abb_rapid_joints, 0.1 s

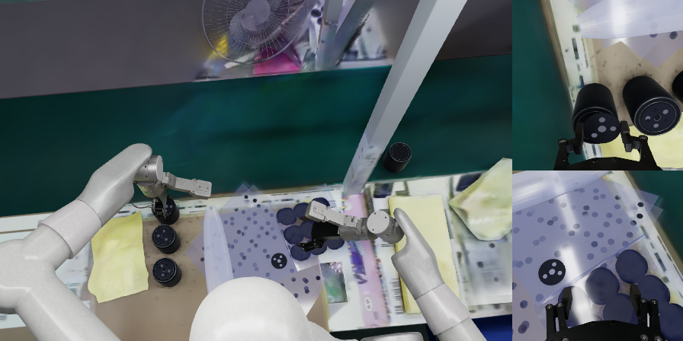R joints -2 47 -16 -105 10 23 57, 360 -145 73, 22 70 -68, 95 -30 0, 70. L joints -97 39 119 -82 -24 28 -63, 461 235 119, 0 -1 -100, -99 11 0, 45. Camera 33 -3 1293, 40 -2 -92, -9 -100 -2
T_ROB_R: MoveAbsJ [-2.2,47.1,-15.8,-104.6,10.5,22.7,57.0], vmax, fine, tool0;
T_ROB_R: g_MoveTo 70.2;
T_ROB_L: MoveAbsJ [-97.3,39.0,118.7,-81.8,-24.0,28.4,-63.2], vmax, fine, tool0;
T_ROB_L: g_MoveTo 45.5;

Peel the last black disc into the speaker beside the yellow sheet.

T_ROB_R: MoveAbsJ [-2.4,47.6,-15.2,-105.1,10.9,22.9,57.4], vmax, fine, tool0;
T_ROB_R: g_MoveTo 70.6;
T_ROB_L: MoveAbsJ [-97.4,39.4,118.9,-80.7,-24.0,27.8,-63.6], vmax, fine, tool0;
T_ROB_L: g_MoveTo 38.9;
